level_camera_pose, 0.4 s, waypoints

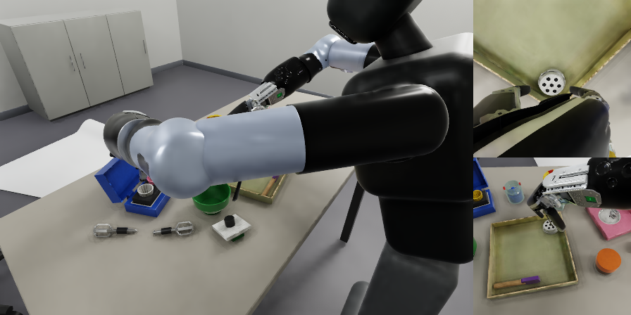R 8 457 736, 0 100 0, -97 0 -22, 56, tips 1 8 146, -9 79 135, -10 40 76, -28 43 76, -45 48 72. L -230 398 532, -4 100 -2, -43 0 90, 47, tips -21 8 142, -11 68 129, 0 49 79, 16 48 69, 34 54 70. Camera 496, 0 56 83, 100 0 0
R502614434500600500403500478056t500500500i500500500m500500500r500500500l500500500 L443600383496600498457500590047t500500500i500500500m500500500r500500500l500500500

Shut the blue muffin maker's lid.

R502614434500600500403500478062 L432588394467594505507497600035t500505499i500497499
